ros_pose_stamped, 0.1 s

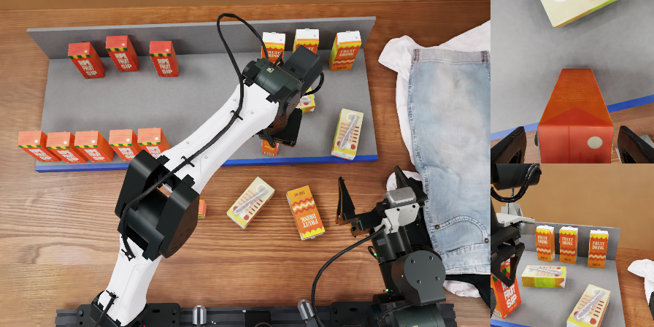R 237 -203 200, 98 19 -2, 19 -98 0, 93. L 364 -39 105, 12 -2 -99, -25 -97 -1, 60. Camera 38 2 901, 31 1 -95, -1 -100 -2
right_pose: {position: {x: 0.2372, y: -0.2030, z: 0.1996}, orientation: {x: -0.711, y: -0.069, z: -0.696, w: 0.069}}
right_gripper: {position: 0.0929}
left_pose: {position: {x: 0.3639, y: -0.0391, z: 0.1046}, orientation: {x: 0.990, y: -0.128, z: 0.060, w: 0.000}}
left_gripper: {position: 0.0596}

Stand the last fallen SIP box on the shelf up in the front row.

right_pose: {position: {x: 0.2372, y: -0.2029, z: 0.1998}, orientation: {x: -0.711, y: -0.069, z: -0.697, w: 0.069}}
left_pose: {position: {x: 0.3667, y: -0.0408, z: 0.0999}, orientation: {x: 0.989, y: -0.136, z: 0.064, w: 0.009}}
left_gripper: {position: 0.0579}
